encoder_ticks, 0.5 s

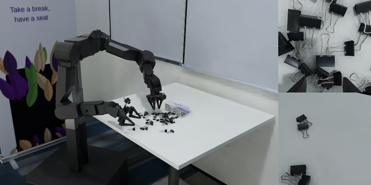R joints 4 5 -1 -105 -5 0 32, 447 -230 69, 94 0 -34, 0 -100 0, 99. L joints 67 -16 -93 80 75 28 -68, 492 25 52, 14 -7 -99, -61 -79 -3, 37. Camera 987 -1670 802, -32 88 -34, 94 34 0
2091,2104,2034,850,1990,2049,2409,99,2814,1861,992,2956,2897,2371,1273,37

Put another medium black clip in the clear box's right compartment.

2087,2103,2035,850,1991,2049,2413,99,2802,1884,971,2913,2887,2352,1294,39
